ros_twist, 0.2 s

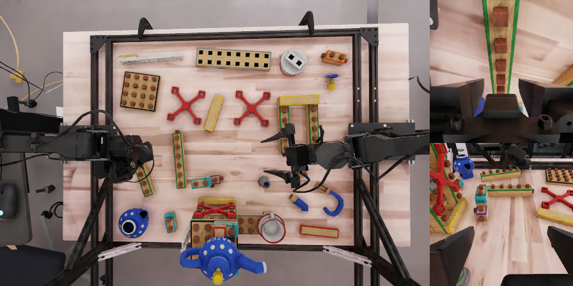R -41 -105 146, -9 90 -43, 100 9 -2, 80. L -84 316 62, -47 -17 -87, 34 -94 1, 43. Camera -2 8 850, 0 5 -100, 0 -100 -5

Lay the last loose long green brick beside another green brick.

right_twist: {linear: {x: 0.000, y: 0.000, z: 0.000}, angular: {x: 0.00, y: 0.00, z: 0.00}}
right_gripper: {position: 0.080}
left_twist: {linear: {x: -0.001, y: -0.001, z: 0.010}, angular: {x: 0.00, y: 0.00, z: 0.00}}
left_gripper: {position: 0.045}
